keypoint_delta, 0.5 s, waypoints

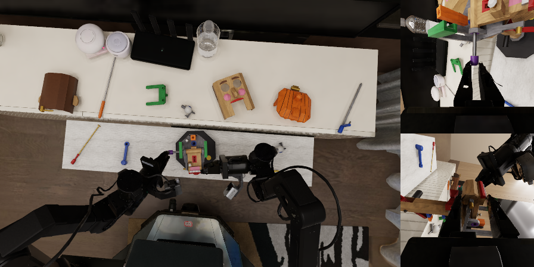R 8 763 -71, -100 -1 -6, 2 -99 -16, 36. L -105 745 -27, 47 60 65, 5 72 -69, 12. Camera 870, -1 100 5, 100 1 0

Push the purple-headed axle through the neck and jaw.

R501499501500515502500486496 L500500500500491508501509491
